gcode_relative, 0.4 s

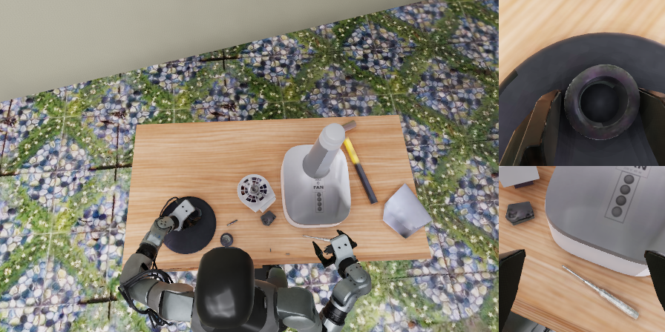R 176 -277 180, 74 32 -59, 40 -92 -1, 82. L 285 181 36, 43 -51 -74, -76 -66 1, 50. Camera 66 -42 1169, 34 1 -94, 0 -100 -1

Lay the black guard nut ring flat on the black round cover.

T2 G91 G1 X0.3 Y-1.1 Z0.4 A0.1 B-0.1 C0.3 S68.2
